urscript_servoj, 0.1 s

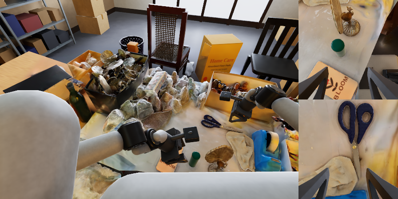R joints -6 54 -11 -109 -21 43 -71, 498 -332 130, 12 16 -98, 86 -50 3, 52. L joints -14 51 -61 -138 -1 42 -34, 301 -58 174, -1 -67 -74, -100 1 0, 56. Torso joints 720. Base. Camera 65 61 695, 70 1 -72, 0 -100 -1
servoj([-0.1003, 0.9373, -0.1845, -1.9075, -0.3595, 0.7500, -1.2476]) # right
rq_move(107) # right
servoj([-0.2374, 0.8937, -1.0588, -2.4154, -0.0209, 0.7347, -0.5870]) # left
rq_move(95) # left
set_torso([0.720])
set_base([0.000, 0.000, 0.0000])

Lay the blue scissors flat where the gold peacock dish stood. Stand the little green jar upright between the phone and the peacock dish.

servoj([-0.0984, 0.9373, -0.1845, -1.9071, -0.3553, 0.7530, -1.2516]) # right
rq_move(102) # right
servoj([-0.2396, 0.8937, -1.0622, -2.4154, -0.0159, 0.7347, -0.5818]) # left
rq_move(93) # left
set_base([0.000, 0.000, 0.0002])
